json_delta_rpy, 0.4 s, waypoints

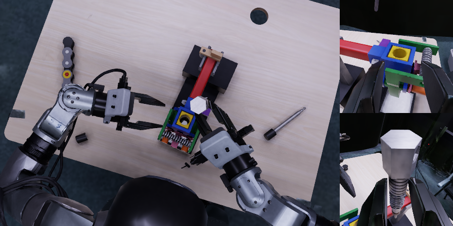R 257 -5 358, 68 71 -19, 73 -61 30, 20. L 235 77 241, 17 -95 -25, -98 -18 -1, 37. Camera 112 11 1082, 16 5 -99, 32 -95 0

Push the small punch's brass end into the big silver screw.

{"right": {"position": {"x": -12.1, "y": 16.9, "z": -18.0}, "rotation": {"roll": 5.5, "pitch": 10.6, "yaw": -6.2}, "grip": 0.00}, "left": {"position": {"x": 0.6, "y": -1.4, "z": 1.3}, "rotation": {"roll": 0.0, "pitch": -0.6, "yaw": -0.2}, "grip": 0.47}}
